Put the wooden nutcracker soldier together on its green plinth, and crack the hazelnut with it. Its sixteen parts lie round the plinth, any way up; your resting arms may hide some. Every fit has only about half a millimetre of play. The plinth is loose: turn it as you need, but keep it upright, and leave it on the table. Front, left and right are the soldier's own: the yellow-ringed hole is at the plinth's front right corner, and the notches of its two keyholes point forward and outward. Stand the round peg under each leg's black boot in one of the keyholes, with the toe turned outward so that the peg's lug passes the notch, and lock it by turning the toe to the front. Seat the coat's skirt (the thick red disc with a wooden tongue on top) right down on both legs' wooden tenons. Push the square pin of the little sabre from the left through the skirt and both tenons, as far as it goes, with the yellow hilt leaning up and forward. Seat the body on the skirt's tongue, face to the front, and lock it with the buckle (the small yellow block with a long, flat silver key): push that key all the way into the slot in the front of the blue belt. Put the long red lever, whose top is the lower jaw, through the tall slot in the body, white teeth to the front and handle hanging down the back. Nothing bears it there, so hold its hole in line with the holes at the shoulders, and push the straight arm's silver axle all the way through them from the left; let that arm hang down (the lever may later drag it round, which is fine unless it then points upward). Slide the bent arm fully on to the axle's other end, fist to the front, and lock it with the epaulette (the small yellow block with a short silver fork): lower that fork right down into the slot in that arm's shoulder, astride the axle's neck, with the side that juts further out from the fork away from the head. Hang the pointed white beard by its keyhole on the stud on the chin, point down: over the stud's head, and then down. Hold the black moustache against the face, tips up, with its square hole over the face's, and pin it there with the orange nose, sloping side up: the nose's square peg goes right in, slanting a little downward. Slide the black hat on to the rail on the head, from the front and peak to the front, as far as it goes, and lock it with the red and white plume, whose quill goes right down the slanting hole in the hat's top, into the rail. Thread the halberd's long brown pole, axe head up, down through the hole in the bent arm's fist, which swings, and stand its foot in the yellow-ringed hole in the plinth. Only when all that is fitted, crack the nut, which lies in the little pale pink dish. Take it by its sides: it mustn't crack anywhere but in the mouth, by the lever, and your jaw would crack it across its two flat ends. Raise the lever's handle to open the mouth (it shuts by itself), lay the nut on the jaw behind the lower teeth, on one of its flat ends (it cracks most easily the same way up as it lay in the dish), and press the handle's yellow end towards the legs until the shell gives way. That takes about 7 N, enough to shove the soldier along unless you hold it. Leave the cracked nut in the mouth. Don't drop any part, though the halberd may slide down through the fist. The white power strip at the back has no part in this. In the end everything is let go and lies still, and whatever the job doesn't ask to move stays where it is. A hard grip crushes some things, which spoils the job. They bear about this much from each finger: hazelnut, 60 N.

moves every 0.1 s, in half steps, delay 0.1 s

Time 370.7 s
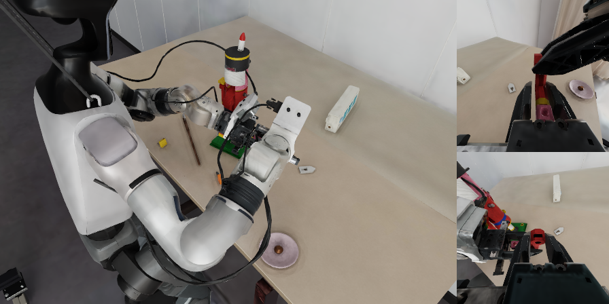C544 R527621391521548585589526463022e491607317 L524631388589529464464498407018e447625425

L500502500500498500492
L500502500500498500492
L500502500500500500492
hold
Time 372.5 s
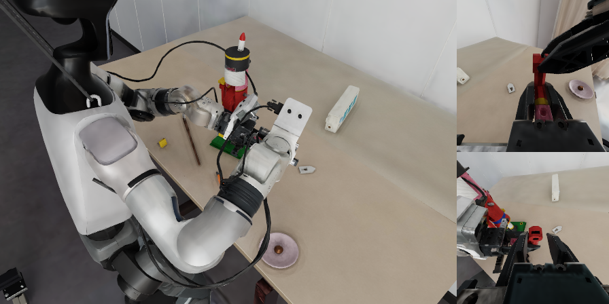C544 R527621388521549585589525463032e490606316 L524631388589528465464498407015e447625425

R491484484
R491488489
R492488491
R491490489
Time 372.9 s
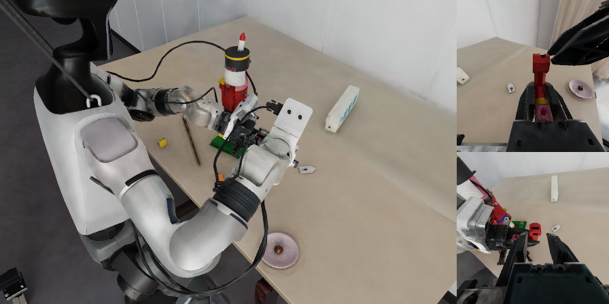C544 R526618385521548585589525463032e488605314 L524631388589528465464498407015e447625425

R490490487
R491490489
R493492495
R495496499
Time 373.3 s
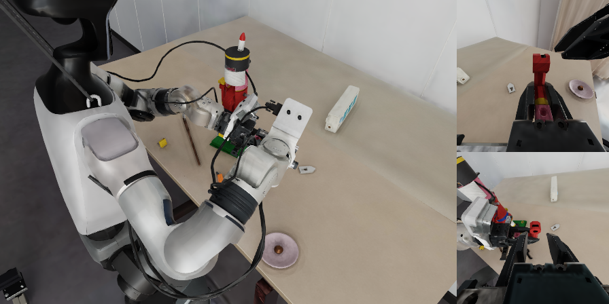C544 R526617383521548585589525463032e487604312 L524631388589528465464498407015e447625425

R496500500
R496500500
R496500500
R496502500
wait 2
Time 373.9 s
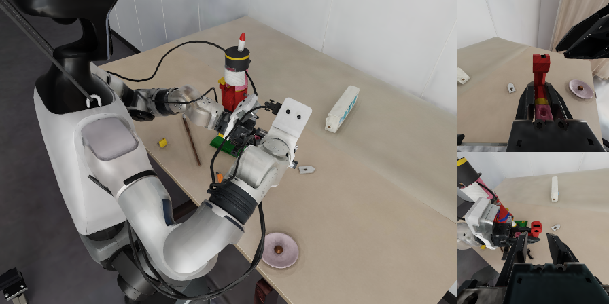C544 R525617383521548585590526464032e487604312 L524631388589528465464498407015e447625425

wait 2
R495506491502496499500
R488512484503492498500
R485516479506488494500
R486512480507488492500
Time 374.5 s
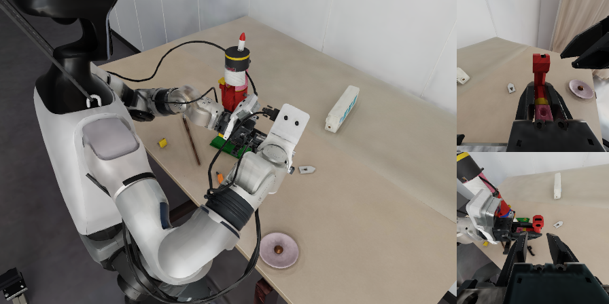C544 R522620381516547587590528468032e484605311 L524631388589528465464498407015e447625425

R489510481507488492500
R491506484506490490500
R493506488505492493500
R494504490503492494500
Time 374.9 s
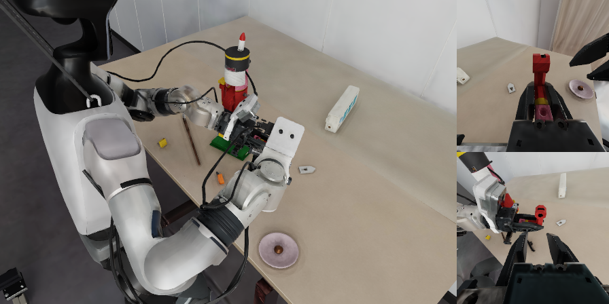C544 R520621378512544589593527474032e481607308 L524631388589528465464498407015e447625425

R494506490503494494500
R494508490502494496500
R494510490502494496500
R496506493502496496500
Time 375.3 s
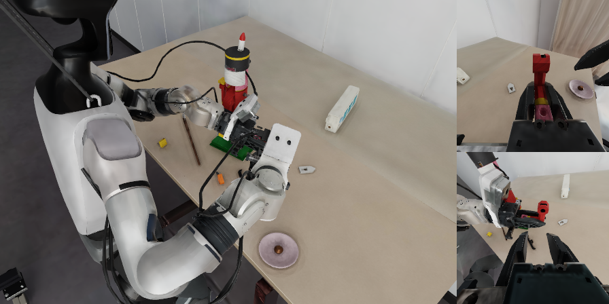C544 R519622376509541591594526479032e479608308 L524631388589528465464498407015e447625425

R501504495
R503502498
hold
hold
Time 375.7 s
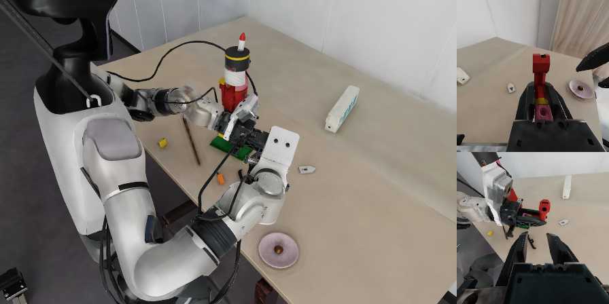C544 R518623376509540591595525480032e478609307 L524631388589528465464498407015e447625425

hold
hold
hold
hold
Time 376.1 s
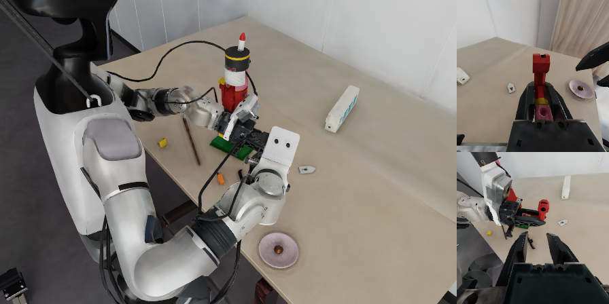C544 R519623376509540591595524480032e478609307 L524631388589528465464498407015e447625426

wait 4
L486496499
L471494498
L446486495
L429480493
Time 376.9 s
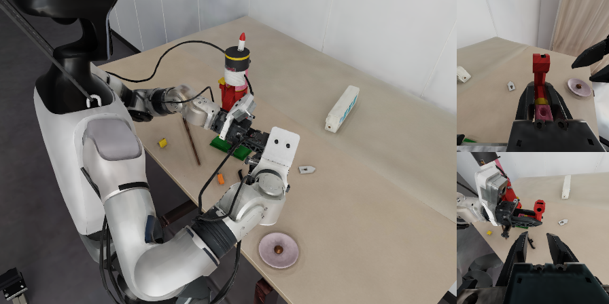C544 R519623376509540591595524480032e478609307 L521630388589529465464498407015e445626426

L430480492
L429480493
L425482498496504500490
L421484500496504500490
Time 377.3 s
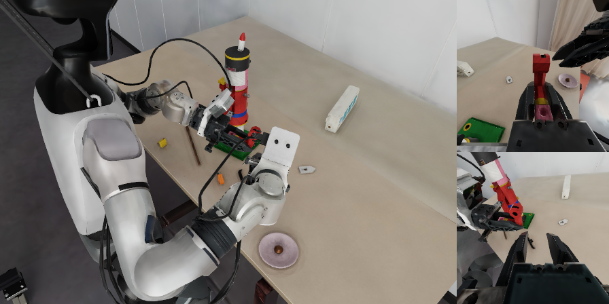C544 R519623376509540591595524480032e478609307 L507627388589528465464497407015e438629429

L424484500488512503490
L426486499480518505490
L435492503471524505490
L444490500464528505490
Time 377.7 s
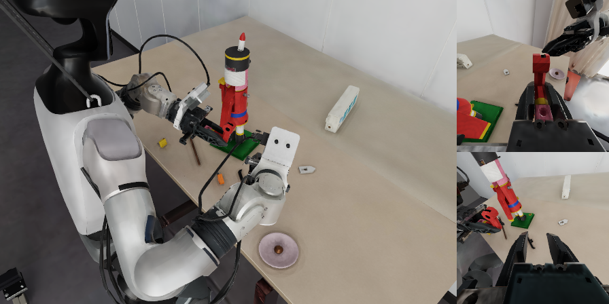C544 R519623376509540591595524480032e478609307 L494625389585527455457487411015e427631432

L455488506461528504490
L457488506459530505490
L461494513458528508490
L463494517458528508490
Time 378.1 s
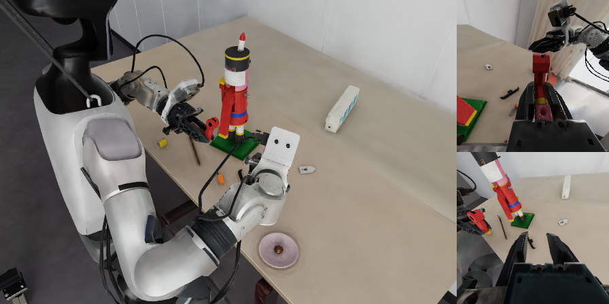C544 R519623376509540591595524480032e478609307 L486624391575517436443466425015e416629435

L465498520458526508490
L466500522458526508490
L467502524458528508490
L468504525459528510490
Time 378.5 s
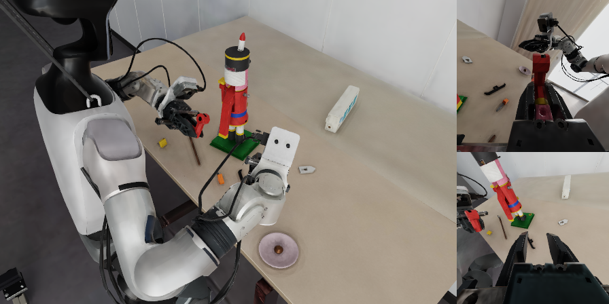C544 R519623376509540591595524480032e478609307 L480624394562503421434447446015e411628436

L472506528461526509490
L476508526466522508490
L482508520474518506490
L486510515479514508490
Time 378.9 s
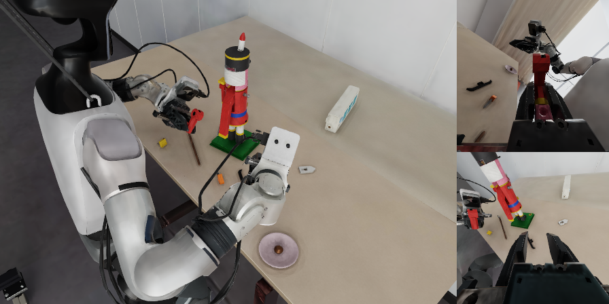C544 R519623376509540591595524480032e478609307 L476625399550488414430436468015e412627437

L487508514482512506490
L490508515482512506490
L492508514484512505490
L494508513485510506490
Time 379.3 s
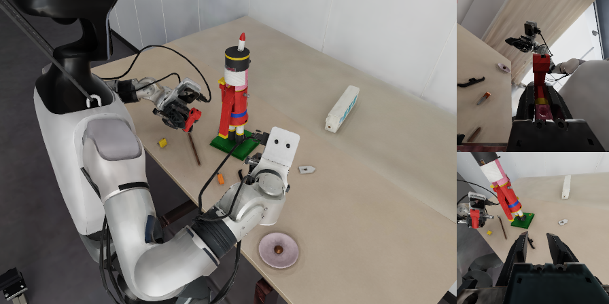C544 R519623376509540591595524480032e478609307 L474625401544480412430432480015e413627438

L493510511487508505490
L495506507490506503490
L498504504495504503490
hold
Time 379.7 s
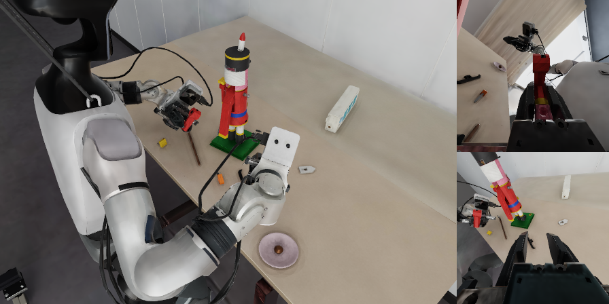C544 R519623376509540591595524480032e478609307 L474626403541476412430430486015e415627438

hold
hold
hold
hold
hold
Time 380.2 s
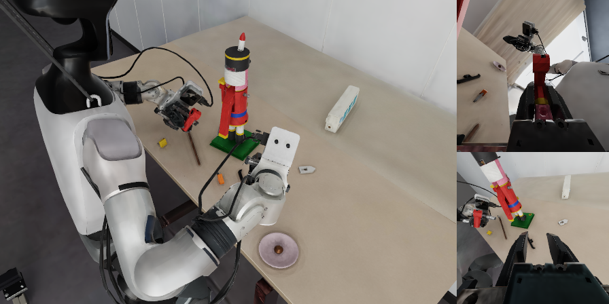C544 R519623376509540591595524480032e478609307 L474626403541476412430429487015e415627438

hold
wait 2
R495500503501496497540
R490500506503494494540
R480500514508486486531
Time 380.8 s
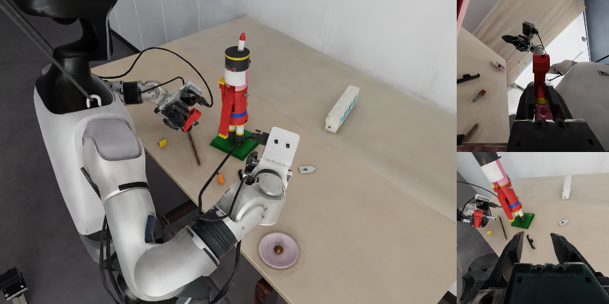C544 R518623376509539591595523481065e477610307 L473626403541476412431429487015e415627438

R470500520511480480512
R463500524514474473500
R458500527516472472500
R456500528515470470500
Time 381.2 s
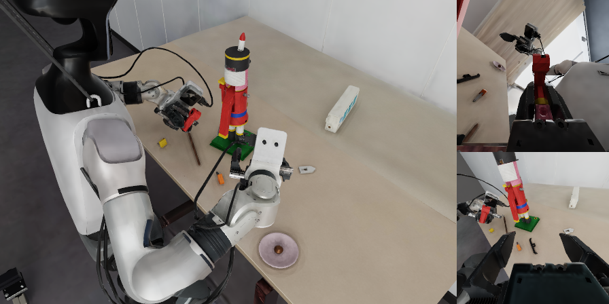C544 R514623379503531595599513493076e476613308 L473626403541476412431429487015e415627438

R454500529517470469500
R453500530517470469500
R453502530517470469500
R453502530517470469500
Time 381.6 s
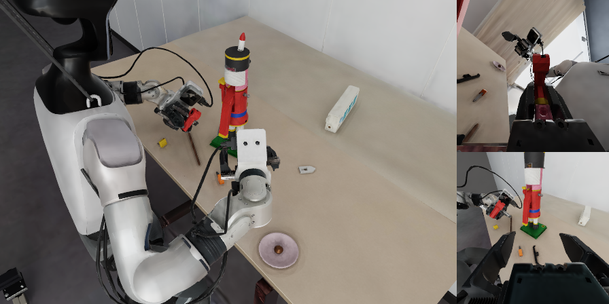C544 R506622385489520597599493512076e474619311 L473626403541476412431429487015e415627438

R453504527515470470500
R453504527515470470500
R453504527516470472500
R453504527518470471500
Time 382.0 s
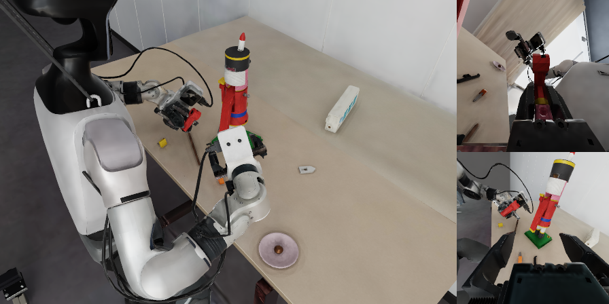C544 R499622390476512596592472527076e475624316 L473626403541476412431429487015e415627438

R452506525516470472500
R452506525516468472500
R451506526516468472500
R452504525516470472500
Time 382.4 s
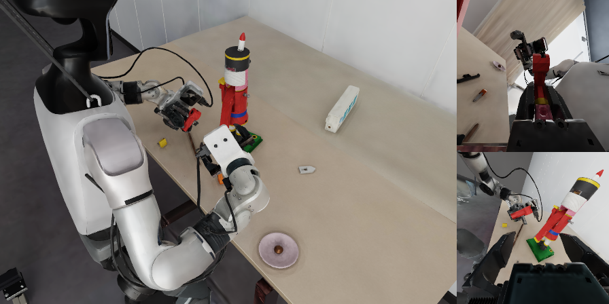C544 R493622394463508592582456537076e476628321 L473626403541476412431429487015e415627438

R458504522514474476500
R464504518511478482500
R470504513508482486500
R474504511507486489500
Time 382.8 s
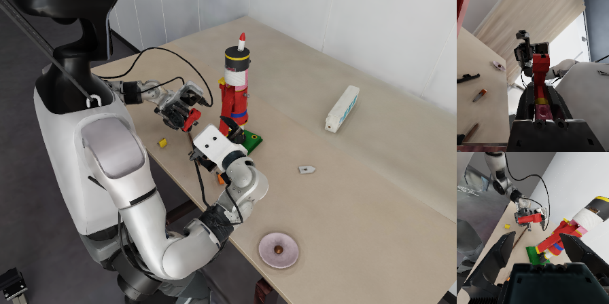C544 R487622397451507587569441543076e478630326 L473626403541476412431429487015e415627438

R477502511507486489500
R477500511507486492500
R480500509505488493500
R481502507506490494500
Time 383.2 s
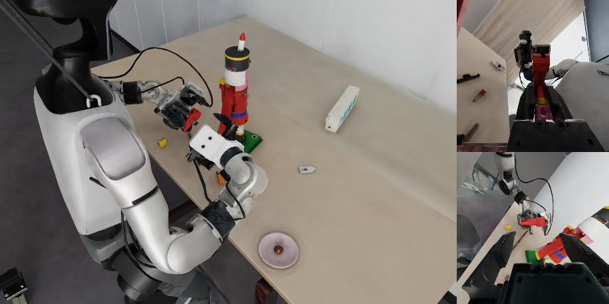C544 R484622399446507584562435545076e479631329 L473626403541476412431429487015e415627438

R480500509505490493500
R483500507504492495500e508496502
R489500504501494497500e509494499
R491498501
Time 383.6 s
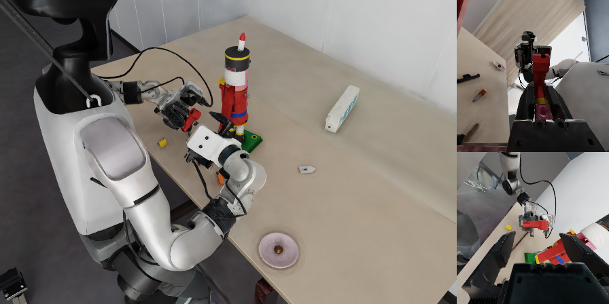C544 R483623400444508582557432546076e479631330 L473626403541476412431429487015e415627438

R492494502
R492494502
R492496502
R492496502
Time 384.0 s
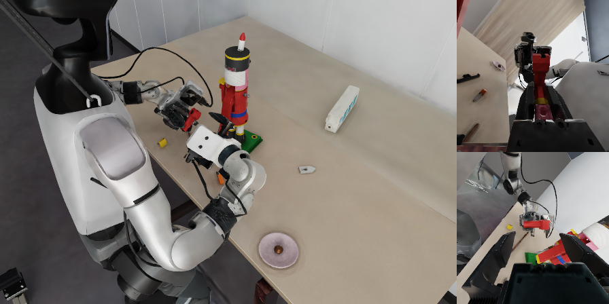C544 R482623400443508582557432546076e480631330 L473626403541476412431429487015e415627438

R496496500
R496496500
hold
hold
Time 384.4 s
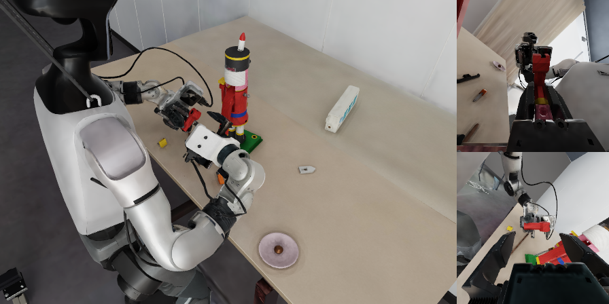C544 R481623400442507581557432546076e480631330 L473626403541476412431429487015e415627438

hold
hold
R499502505501498502500
R496504514
R492506521499498503500
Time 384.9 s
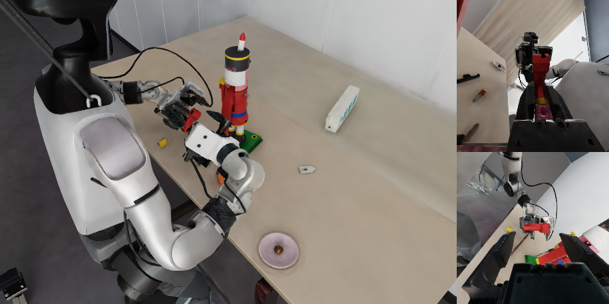C544 R481622401442506581557432546076e480631331 L473626403541476412431429487015e415627438

R490510522496498500500
R492510521
R492508518
R490508515
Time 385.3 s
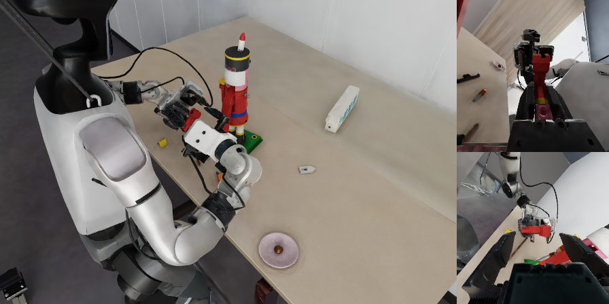C544 R479623404441506580557433547076e480632333 L473626403541476412431429487015e415627438

R490506515
R491504512
R491504512
R493504511
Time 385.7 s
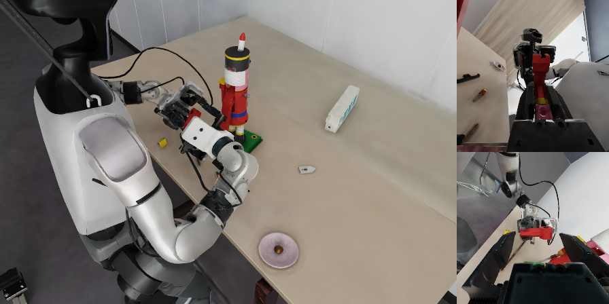C544 R478623406441506580558433547076e480633334 L473626403541476412431429487015e415627438

R495504507
R498504504
R498504501499500498466
R498502501499500498466
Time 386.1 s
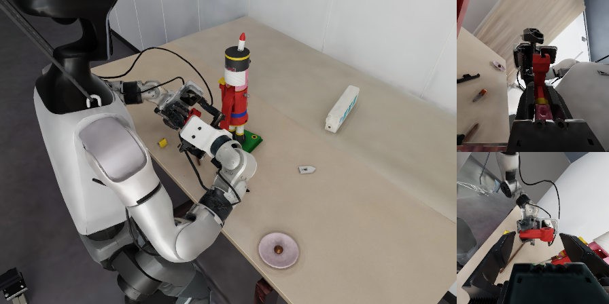C544 R477623407441506580557433547064e480633335 L473626403541476412431429487015e415627438

R498502501499500498479
R498502501499500498488
R500502500499500498488
R500502500500500500488
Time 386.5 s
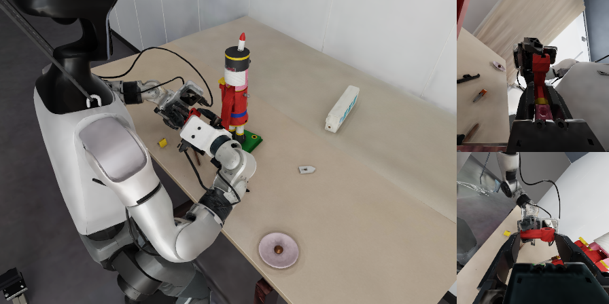C544 R477623408441506580557433548055e480633335 L473626403541476412431429487015e415627438

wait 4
L499500498500500500514
L499500498500500500511
L500500500499498498507
hold
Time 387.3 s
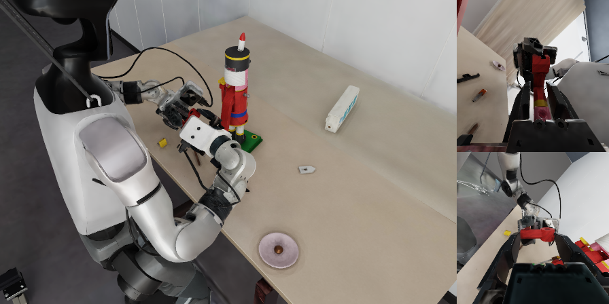C544 R477624408441507580557433548055e480633335 L473626403541476412431429487025e415627438

hold
hold
L499500505
L495502512
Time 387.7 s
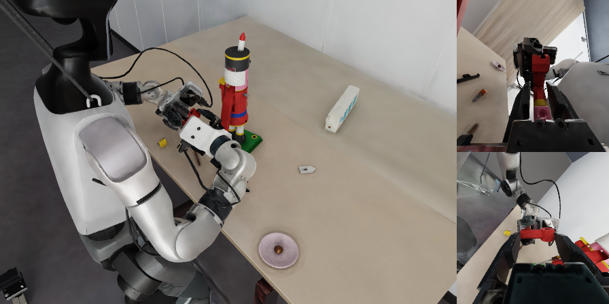C544 R477624408441507580557433548055e480633335 L473626403541475412431429487025e415627438

L488508528
L484512537
L488510530
L490508527
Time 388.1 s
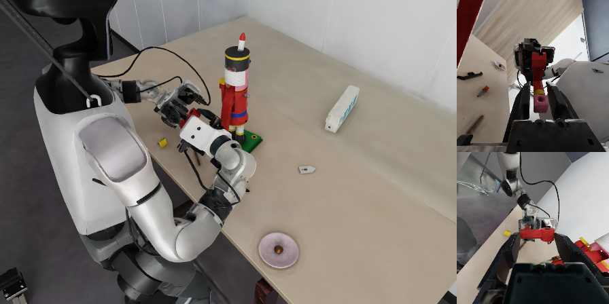C544 R477624408441507580557433548055e480633335 L472627407541475412431429488025e414626439

L490508527
L490508527
L490508522
L492506518
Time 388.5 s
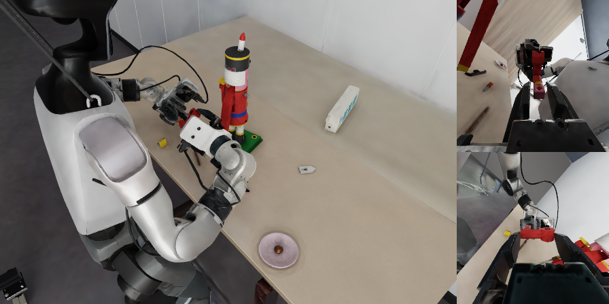C544 R477624408441507580557433548055e480633335 L470629411542474413430429488025e413625440

L494506517e501484513
L494506517e501484513
L491504517
L494504513
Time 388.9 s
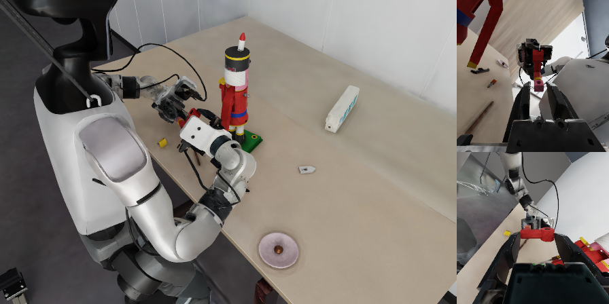C544 R477624408441507580557433548055e480633335 L469629414541476412430429487025e413623441

L496502509
L499500505
hold
hold
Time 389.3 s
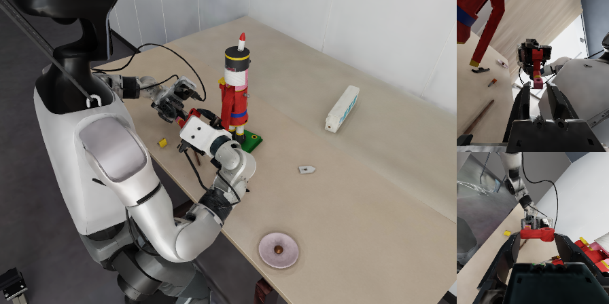C544 R477624408441507580557433548055e480633335 L468630415542475413430429487025e413623441

hold
hold
hold
hold
R511494496500504496490 L503498505505500501511
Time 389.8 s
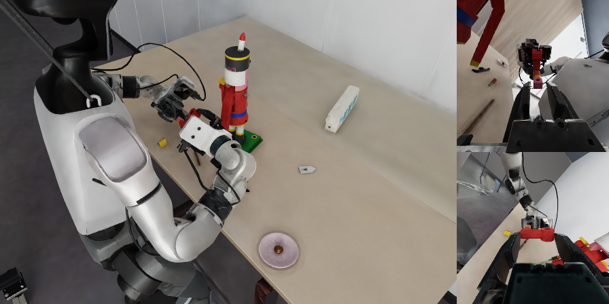C544 R477624408441507580557433548055e480633335 L468630415541475412430429487025e414622442

R521490492500508493490 L507496508512500500511
R541478483501516486490 L514490513522498499507
R559468477502522480490 L521486516531496498500
R572464477503528473490 L524480521540494497500
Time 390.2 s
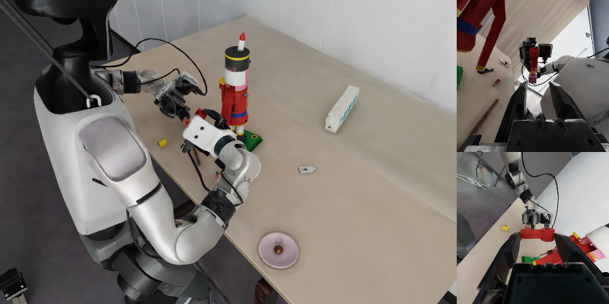C544 R484622405448512585556430544055e481631332 L470628417542485411430432479036e414619444

R576464479503530470490 L527478523545494497500
R551476489503522477490 L519486517531496498500
R551480491502524476490 L519488517530494496500
R557480495502528471490 L523486524536490495500
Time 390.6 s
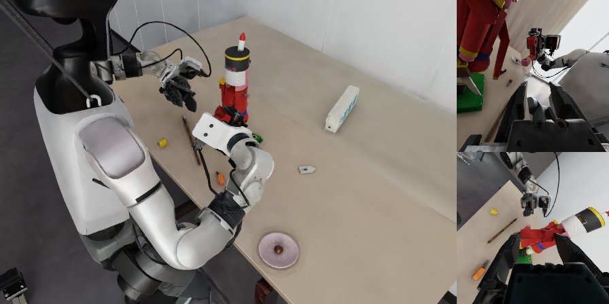C544 R494617402463517591551422535055e484628329 L474625420544503410430439463036e415613447

R567482496501534467490 L529476530544488493500
R567484500502536464490 L531476529546486492500
R561488506502536464490 L531478529545486490500
R560492511499536463490 L532478530544484488500
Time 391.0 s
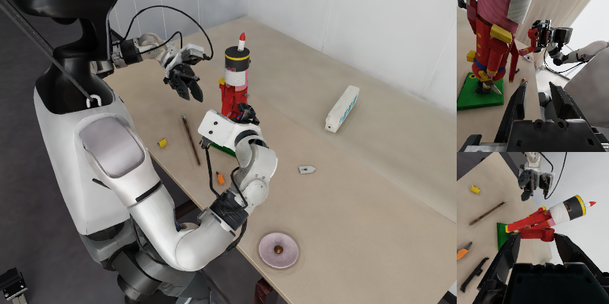C544 R503615402483521596544414527055e484627328 L478621424549522416430452446036e416608449

R552498518499536463490 L531476533544484488500e499462510
R550502522499536463490 L531474533545482485500e498464508
R543506530501536462490 L530476531543482486500
R539512535499536463490 L530478527542482485500
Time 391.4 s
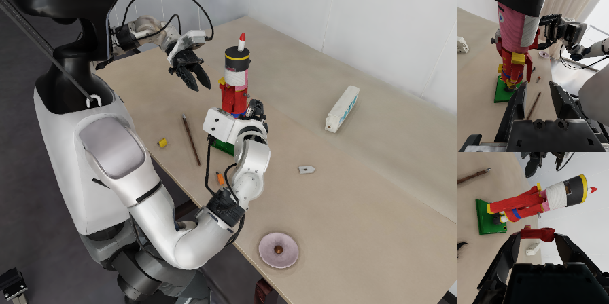C544 R513616405511521597529406517055e483629331 L483617429560540431434476429036e416602451

R528514539500530468490 L527478531538482485500
R518512536500524472490 L522480526531486486500
R509510532499520478490 L520482523523488489500
R503506521497512483490 L513486518517490493500
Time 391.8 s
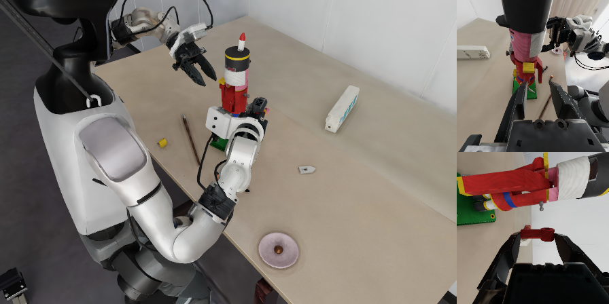C544 R517619411529518594517402514055e480633335 L487614432567548443438494422036e416599451

R498500517499508487490 L509488516512492493500
R496500516500504488490 L508490514510494494500
R492498518501504490490 L510488513509494492500
R490500519499504491490 L510488513510494494500
